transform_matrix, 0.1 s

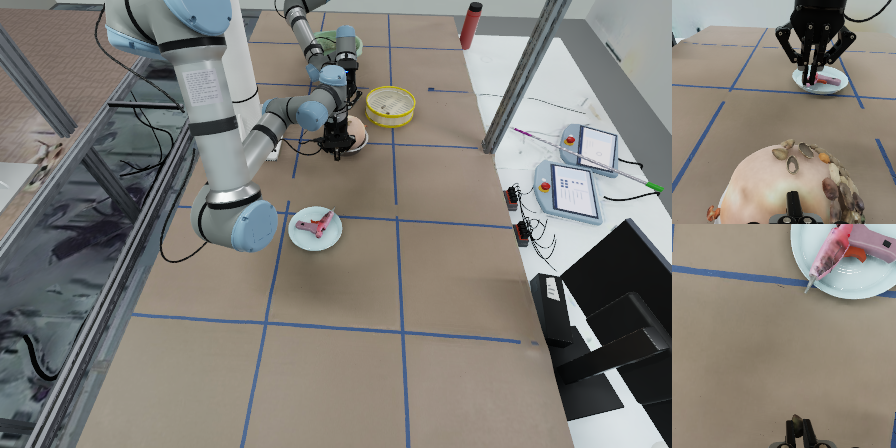R 372 -238 140, 3 5 -100, -99 -12 -4, 12. L 395 -1 146, 6 -79 -61, -100 -7 0, 0. Camera 422 -1139 995, -3 58 -82, 100 6 0
right matrix: 0.119 -0.992 0.034 0.372 -0.992 -0.118 0.049 -0.238 -0.045 -0.040 -0.998 0.140; gripper: 0.012
left matrix: 0.043 -0.997 0.059 0.395 -0.613 -0.073 -0.787 -0.001 0.789 -0.002 -0.615 0.146; gripper: 0.000

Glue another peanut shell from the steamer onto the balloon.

right matrix: 0.389 -0.920 0.043 0.369 -0.919 -0.385 0.083 -0.164 -0.060 -0.072 -0.996 0.187; gripper: 0.000
left matrix: 0.044 -0.997 0.059 0.395 -0.613 -0.073 -0.787 -0.001 0.789 -0.001 -0.614 0.146
